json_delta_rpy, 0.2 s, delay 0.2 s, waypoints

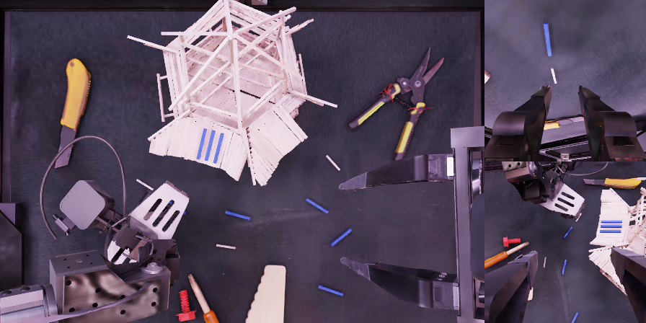R 98 -100 350, -3 85 -52, 100 -1 -7, 57. L 81 154 65, 28 30 -91, -78 62 -4, 29. Camera 146 -8 698, 2 1 -100, -1 -100 -1

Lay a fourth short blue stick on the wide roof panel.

{"right": {"position": {"x": -0.6, "y": -0.4, "z": -0.2}, "rotation": {"roll": -0.3, "pitch": 0.0, "yaw": -0.1}, "grip": 1.00}, "left": {"position": {"x": -3.0, "y": 4.3, "z": -19.5}, "rotation": {"roll": 1.9, "pitch": 0.5, "yaw": 1.1}, "grip": 0.52}}
